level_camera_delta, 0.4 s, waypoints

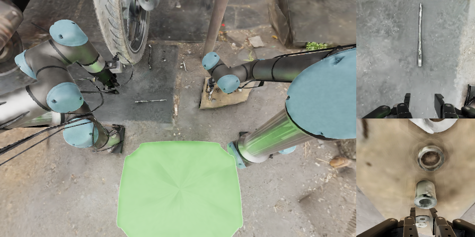R 329 714 425, 63 78 0, -1 0 100, 24. L -315 584 350, 0 100 0, 9 0 -100, 40. Camera 769, -1 95 31, 100 1 0

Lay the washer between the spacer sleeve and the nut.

R500501500500500500518 L500500500500500500501
